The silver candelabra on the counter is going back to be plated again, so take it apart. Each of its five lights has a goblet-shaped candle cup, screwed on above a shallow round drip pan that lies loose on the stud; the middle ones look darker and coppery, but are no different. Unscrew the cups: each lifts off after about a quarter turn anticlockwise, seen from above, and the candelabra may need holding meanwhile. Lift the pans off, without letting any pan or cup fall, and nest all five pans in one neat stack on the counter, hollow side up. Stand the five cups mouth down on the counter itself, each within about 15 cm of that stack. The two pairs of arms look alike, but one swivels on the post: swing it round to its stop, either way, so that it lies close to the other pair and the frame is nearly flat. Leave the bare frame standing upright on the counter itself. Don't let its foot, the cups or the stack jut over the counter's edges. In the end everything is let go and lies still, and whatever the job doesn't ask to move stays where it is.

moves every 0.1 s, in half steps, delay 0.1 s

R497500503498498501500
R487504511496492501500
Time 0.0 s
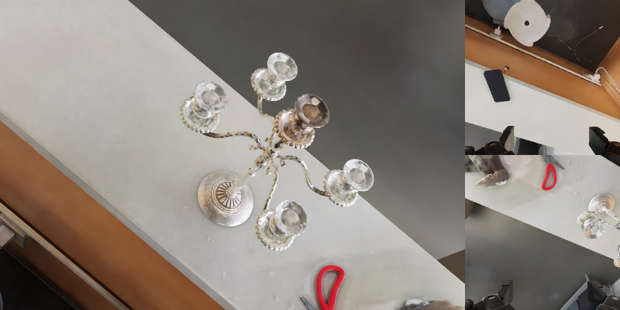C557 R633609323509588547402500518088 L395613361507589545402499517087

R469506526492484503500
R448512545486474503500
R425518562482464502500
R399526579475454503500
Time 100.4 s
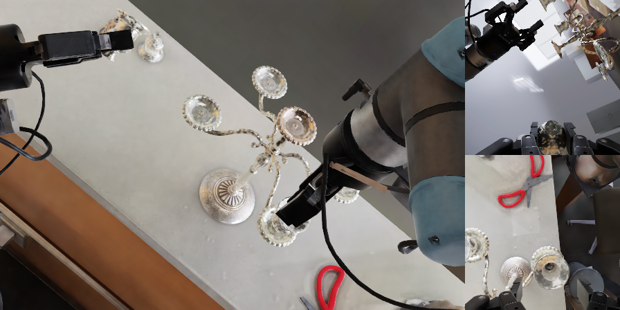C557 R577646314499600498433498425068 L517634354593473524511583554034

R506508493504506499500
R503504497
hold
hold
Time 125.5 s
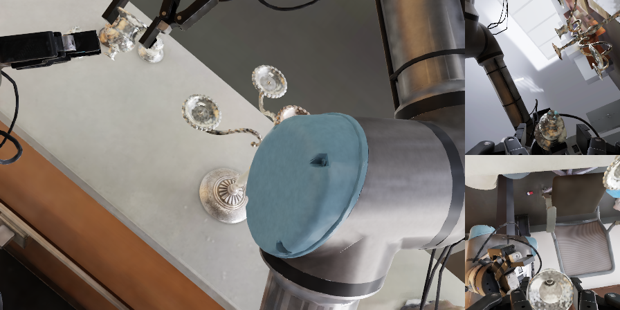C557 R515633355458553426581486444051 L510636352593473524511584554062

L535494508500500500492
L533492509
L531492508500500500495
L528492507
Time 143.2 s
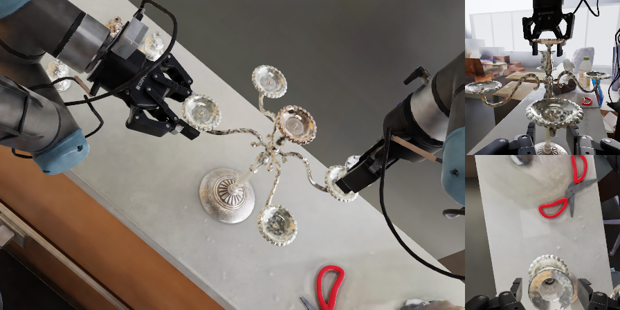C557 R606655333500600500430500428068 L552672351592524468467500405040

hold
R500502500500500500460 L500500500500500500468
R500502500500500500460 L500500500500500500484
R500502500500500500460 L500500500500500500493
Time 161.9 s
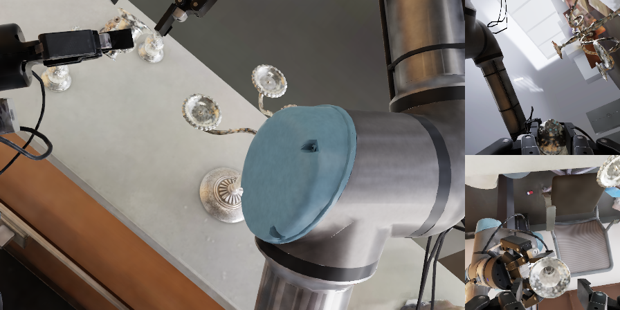C557 R516629358458553426581486444068 L517634355593473524510584554034

R505498507
R504498505
R504500505
R503500503
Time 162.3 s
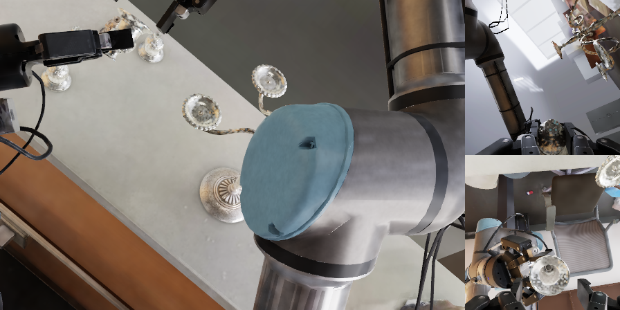C557 R516628358458553426581486444068 L517634355593473524510584554034

hold
hold
hold
hold
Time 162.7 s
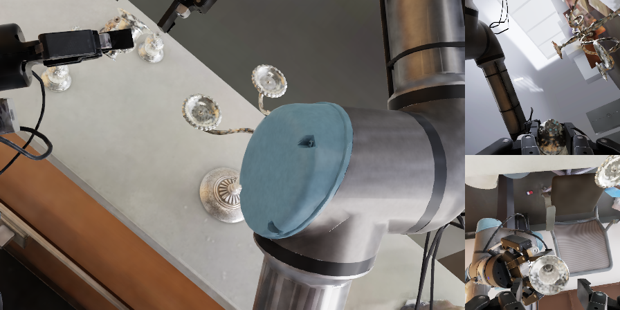C557 R516628359458553426581485444068 L517634355593473524510584554034

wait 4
R500500500
R506500500502502495500
R515502499502506489500
R526502497503510480500
R538500494504516471500
R549500495506522464500
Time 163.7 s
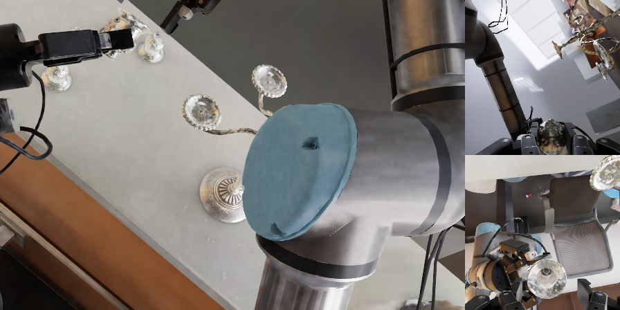C557 R518629359459555427580482442068 L517634355593473524510584554034

R559502493506526457500
R569504492507532450500
R579506490509538443500
R587508487510546441500
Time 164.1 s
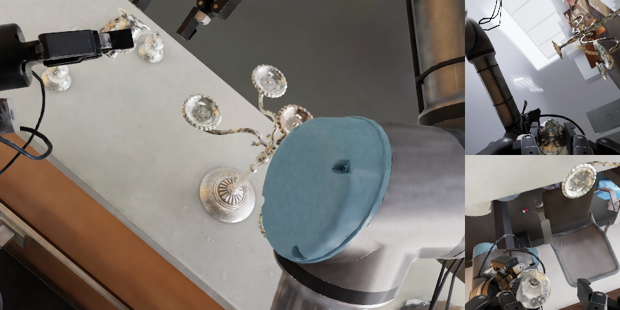C557 R525629358462563432569471434068 L518634354593473524510584554034

R593510485513552436500
R598512483515558435500
R603514479516564432500
R607516478518570434500
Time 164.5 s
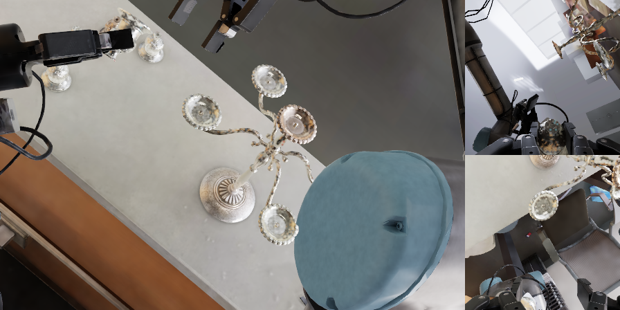C557 R536631357468575443545459421068 L518634354593473524510584554034

R608518475521576435500
R609520473523580436500
R609520471525584440500
R606522470526586444500
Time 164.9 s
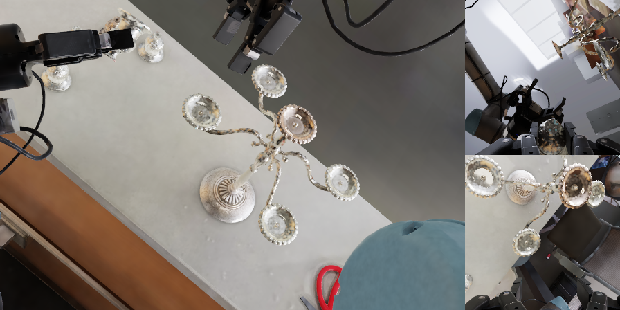C557 R548633354476588458507459409068 L518634354593473524510584554034

R603522467528586447500
R598522466527586452500
R594522466529584457500
R588522466529582462500
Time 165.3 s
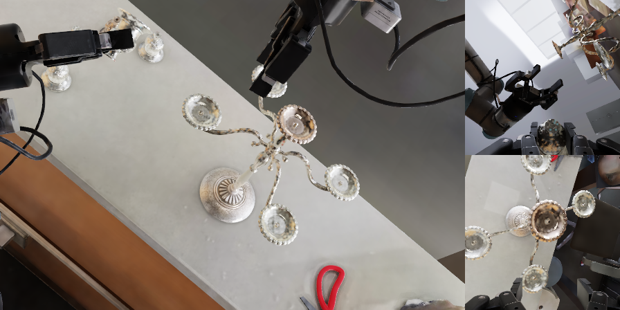C557 R561636351485596475466472410068 L518634354593473524510584554034

R581520466529576468500
R574518469526570473500
R564516470524562478500
R552514474521554482500
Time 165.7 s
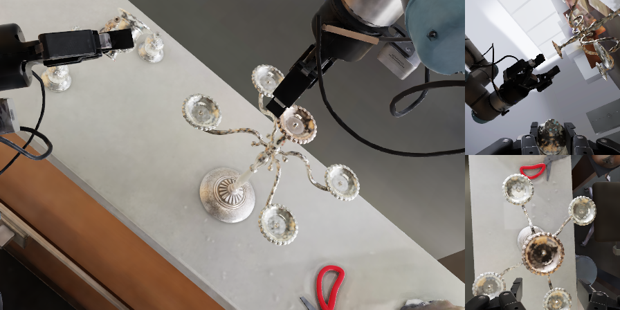C557 R571638347494599490436489424068 L518634354593473524510584554034

R541510479516542486500
R531508485513530489500
R519504489509520495500
R511502494505512496500
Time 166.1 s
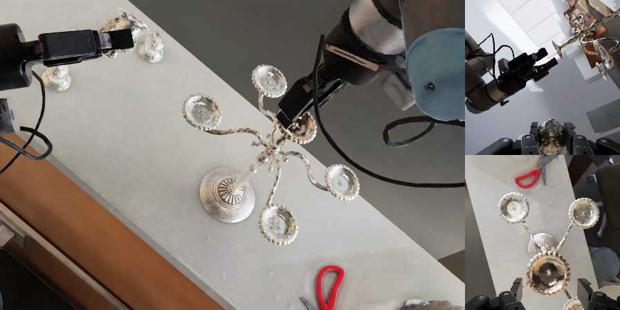C557 R576640344499600498423498437068 L517634354593473524510584554034

R505500496502506499500
hold
hold
hold
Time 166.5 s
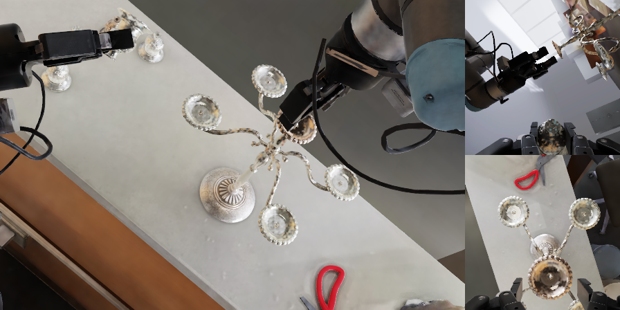C557 R577640344500600500420500440068 L517634354593473524510584554034

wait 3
L501502502498500501490
L504508505491502503490
L508518510481504505490
L513532519467506510490
L518546525454506513490
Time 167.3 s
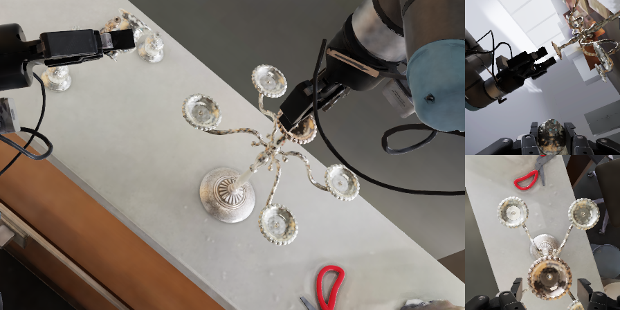C557 R577640344500600500420500440068 L518635355594475524510585551034

L521562533440506516490
L522576537426506519490
L521590541414504521490
L518604544404500522490
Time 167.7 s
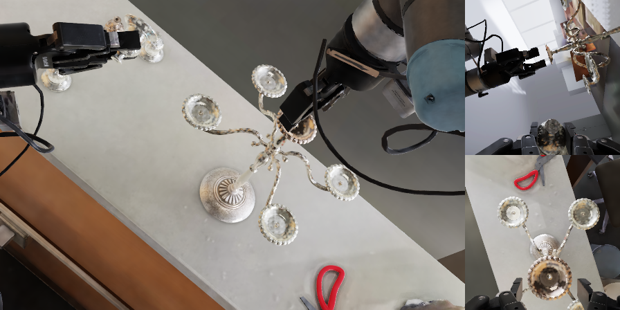C557 R577640344500600499420500440068 L521642358596486526506595530034

L514616544396496523490
L509626543387492524490
L502634542383486524490
L495638538379480525490
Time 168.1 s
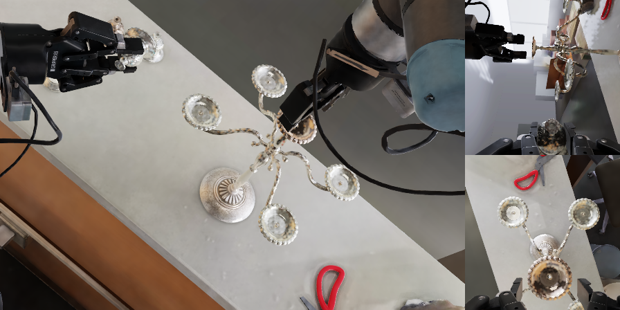C557 R577640344500600499420500440068 L523657364595510528495598481034

L485642533377474526490
L475644526377468526490
L467642521380464527490
L461640514384460526490
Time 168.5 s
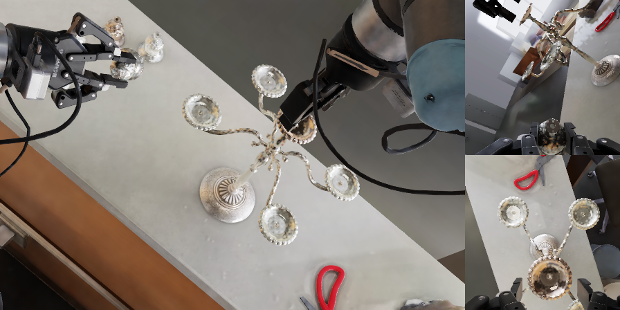C557 R577640344500600499420500440068 L522672368591531527490579440034

L454634508388456526490
L450626503396454525490
L448616498405454524490
L447604494415456525490
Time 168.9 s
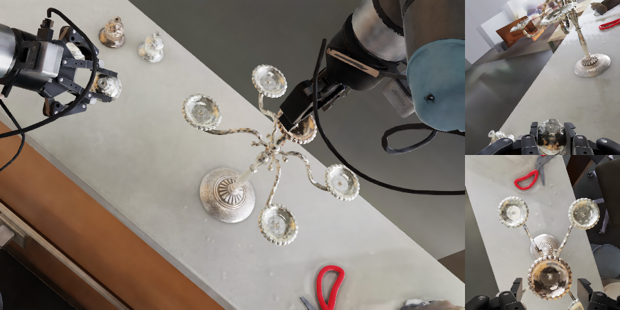C557 R577640344500600500420500440068 L517688370582553522497542410034

L450590493425458523490
L454576491437464519490
L461560491450470516490
L470542494464478511490
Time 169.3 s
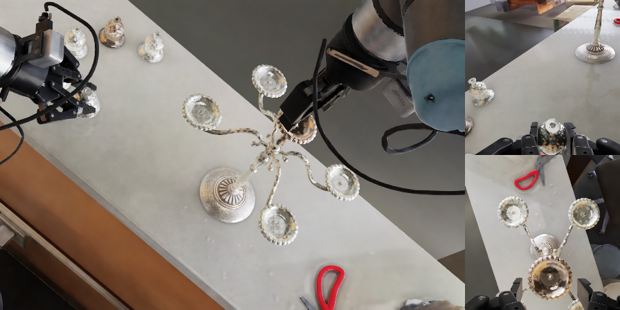C557 R577640344500600500420500440068 L512699369573566516511512401034

L481528494477486508490
L488516496487492505490
L493510498494496502490
L496506499
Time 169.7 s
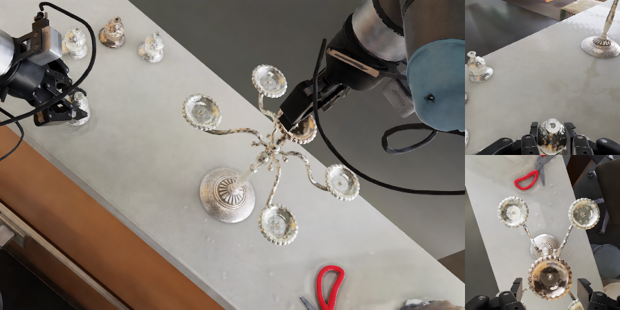C557 R577640344500600500420500440068 L509703368570570513518501402034

L496504499
L497502499
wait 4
R499510498500500500510 L501512502
R499518498500500500510 L501524502
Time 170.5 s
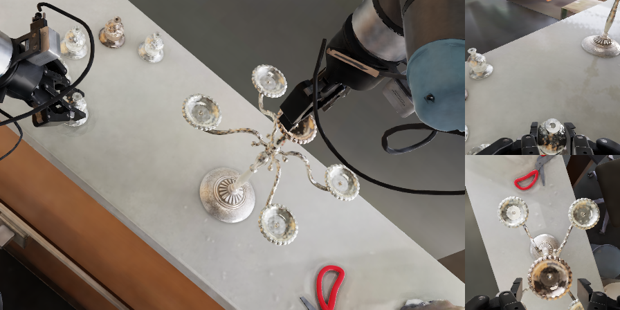C557 R577640344500600500420500440068 L508703368570571513519500402034

R499518498500500500510 L500524500
R499524498500502500510 L501518502500500500528
R499528498 L501508502500500500528
R499532498 L501502502500500500528
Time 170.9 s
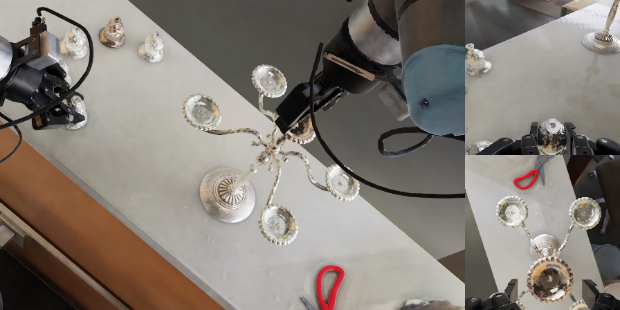C557 R577642344500600500420500440078 L508706368569571513518500402034

R499534498 L501498502500500500528
R499530498 L498488501500500500528
R499524498 L496480499500500500512
R499516498500500500460 L493470498
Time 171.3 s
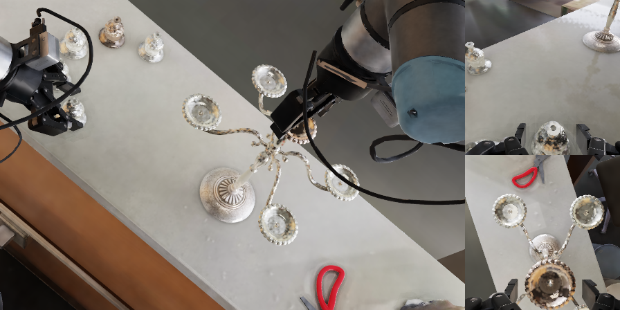C557 R577646343500600500420500440078 L508706368569571513519500402062

R500510500500500500460 L491464499
R500494500500500500460 L489462498
R500480500 L489460498
R500468500500500500460 L488460496
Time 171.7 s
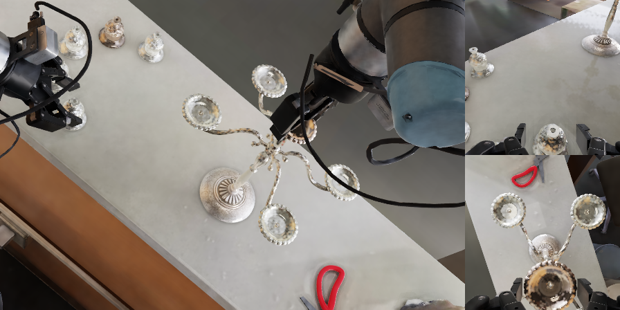C557 R577647343500600500420500440064 L507702368569571513519500402062

R500458500500500500460 L488460496
R500456500500500500460 L490468497
R500458500500500500460 L493478498
R500462500 L496486499
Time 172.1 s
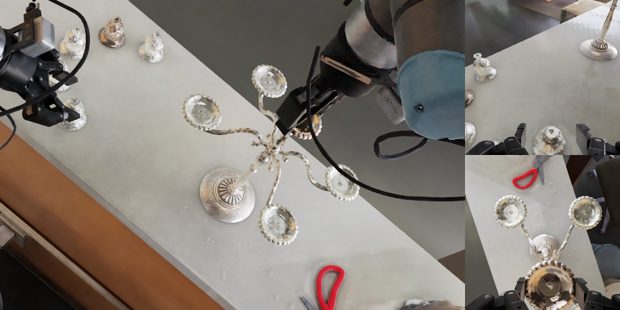C557 R577643343500600500420500440061 L506698368569571513519500402062

R500466500 L497492499
R499468498 L497496499
R499470498
R499474498
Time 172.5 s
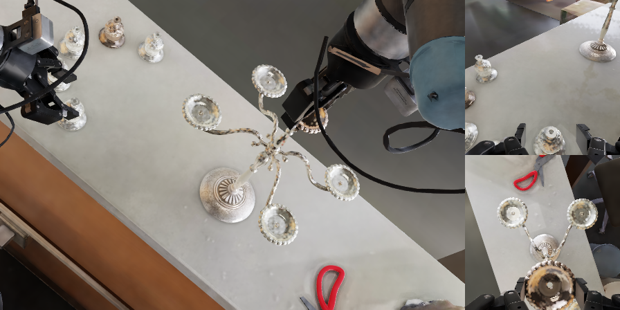C557 R577638343500600500420500440061 L506697368569571513519500402062

R500476500
R500478500
R500480500
R500482500
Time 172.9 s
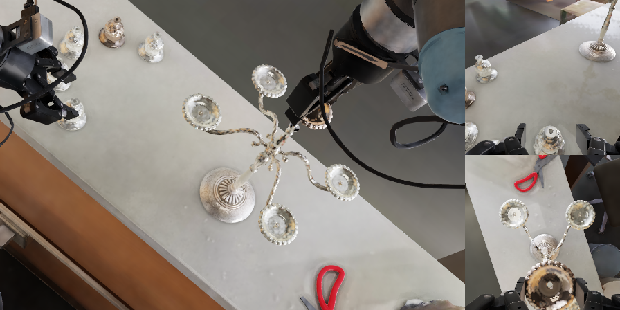C557 R577636343500600500420500440061 L505697368569571513518500402062

R500482500
R500484500
R500486500
R500488500
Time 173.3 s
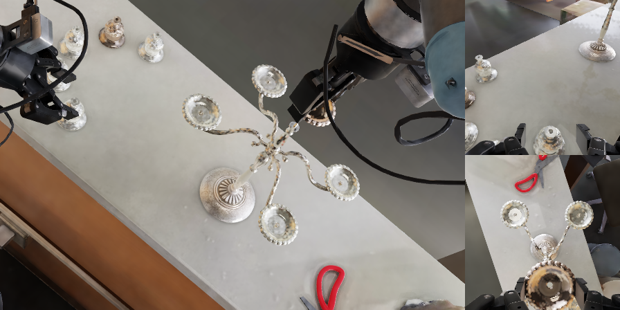C557 R577634343500600500420500440061 L505697368569571513518500402062

R500490500
R500490500
R500490500
R500490500
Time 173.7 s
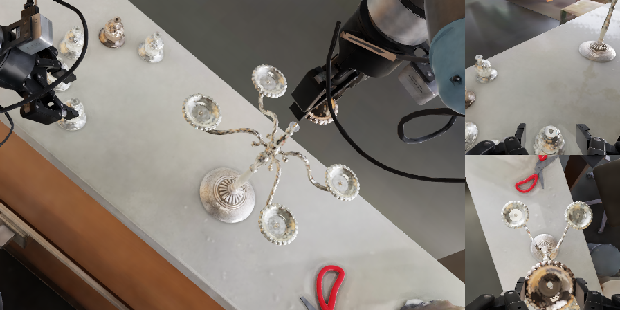C557 R577632343500600500420500440061 L505697368569571513518500402062

R500492500
R500492500
R500492500
R500492500
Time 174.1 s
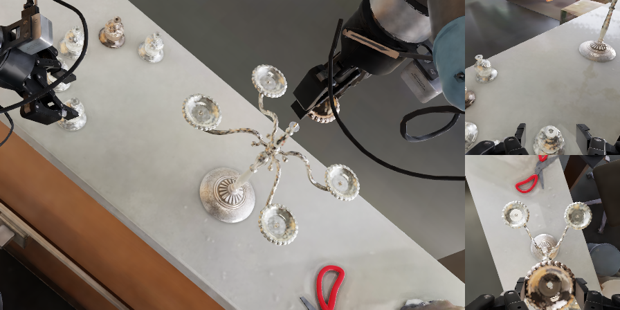C557 R577631343500600500420500440061 L505697368569571513518500402062

R500492500
R500492500
R500492500
R500494500
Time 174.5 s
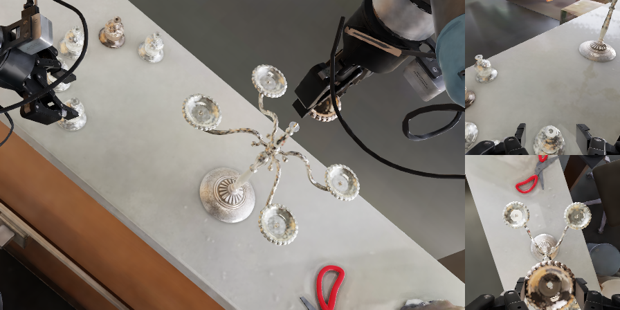C557 R577630343500600500420500440061 L505697368569571513518500402062

hold
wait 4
L492484501
L468448499
L436404494
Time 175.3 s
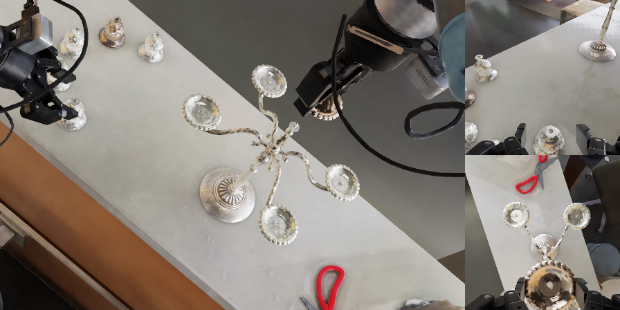C557 R577630343500600500420500440061 L505696368569571513519500402062

L405370486
L389360477
L399378475
L424416479
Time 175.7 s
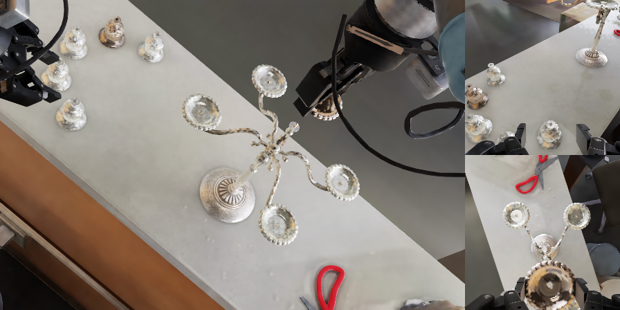C557 R577630343500600500420500440061 L496683367569571513519500402062

L452450486
L473474491
L485488495
L492496496
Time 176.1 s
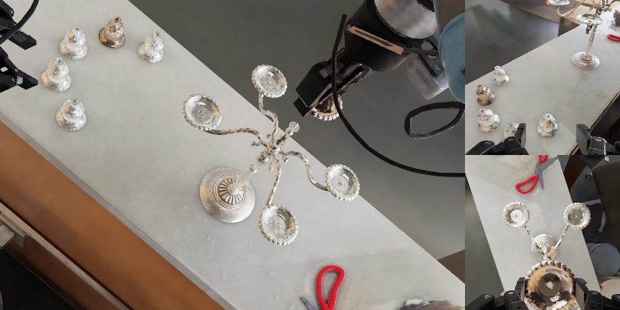C557 R577630343500600500420500440061 L489675365569571513519500402062

L495498498
hold
hold
hold
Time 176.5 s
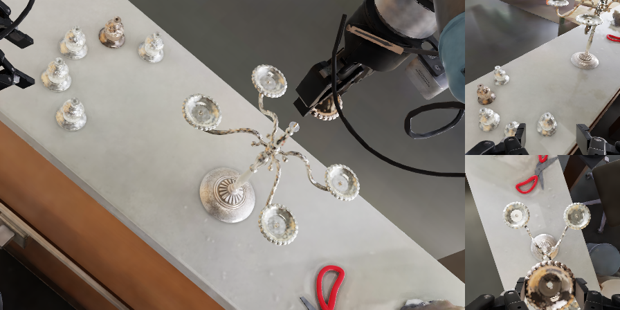C557 R577630343500600500420500440061 L488674364569571513519500402062

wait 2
R496508512
R480532544
R454572589
R419620640
R382674677
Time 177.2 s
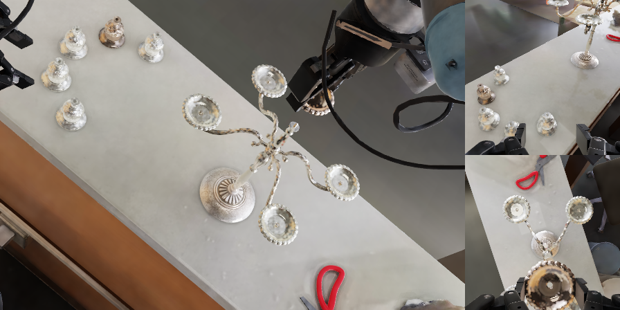C557 R575633348500600500420500440061 L488674364569571513518500402062

R397650649
R368690657
R398646612
R367690619
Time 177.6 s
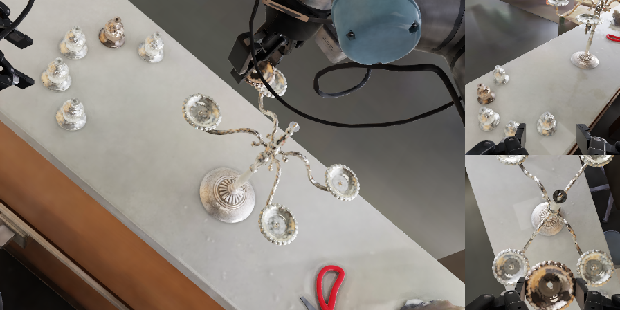C557 R562653367500600500420500440061 L488674364569571513518500402062

R339732614
R367696589
R348724579
R389666551
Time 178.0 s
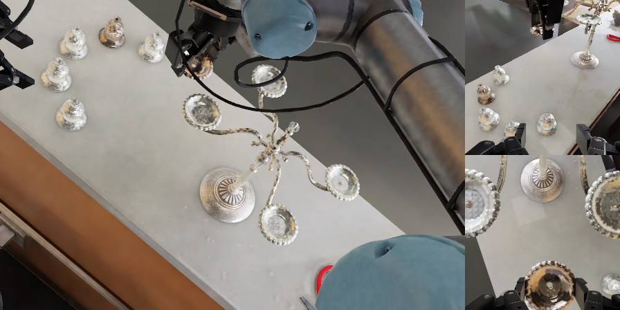C557 R545676381500600500420500440061 L488674364569571513519500402062

R379682542
R385678529
R401656521
R428614512
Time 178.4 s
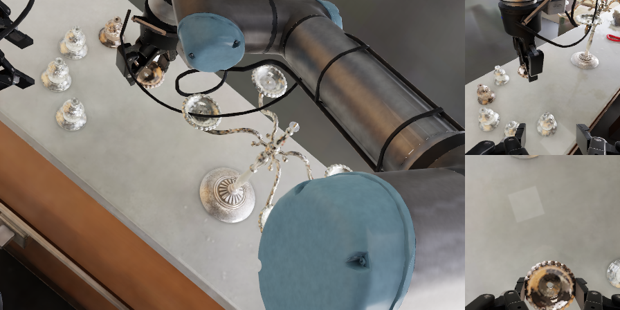C557 R531698386500600500420500440061 L488674364569571513519500402062

R455570506
R476538504
R488518502
R494506502
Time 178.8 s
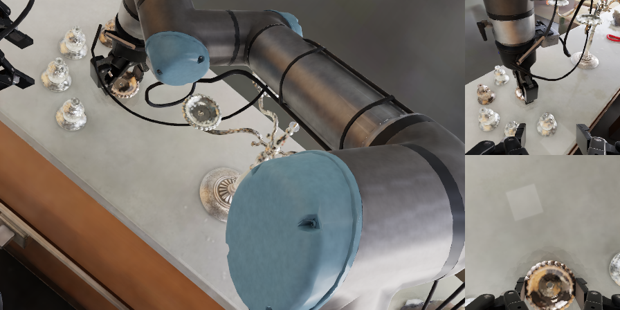C557 R524709387500600500420500440061 L488674364569571513519500402062

hold
R503494501
R504494501
R504494501
R504494501
R504494501
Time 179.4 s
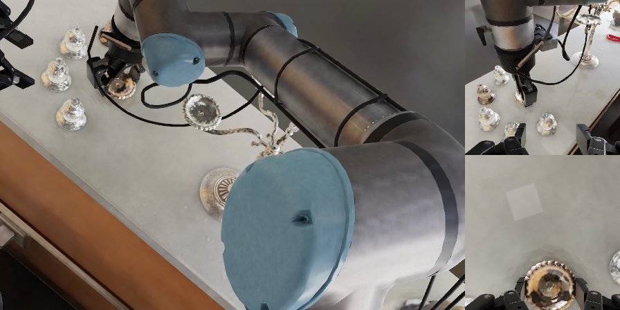C557 R523711388500600500420500440061 L488674364569571513519500402062

R503494501
hold
hold
hold
